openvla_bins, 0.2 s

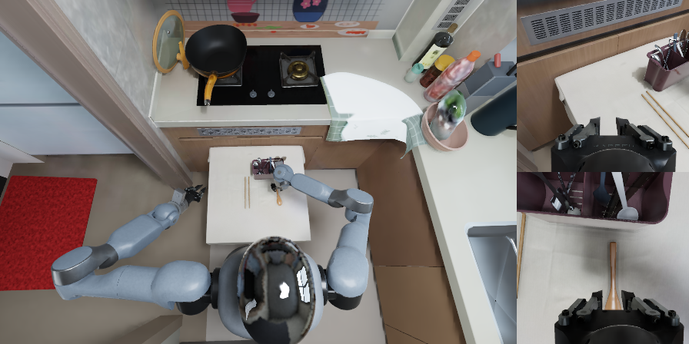R 113 110 1397, -2 35 94, 99 -15 7, 26. L -288 78 1251, 33 -34 88, 88 44 -16, 23. Camera 1416, 1 -35 -94

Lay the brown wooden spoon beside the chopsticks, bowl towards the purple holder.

128 129 128 129 128 128 66 128 128 128 128 128 128 58
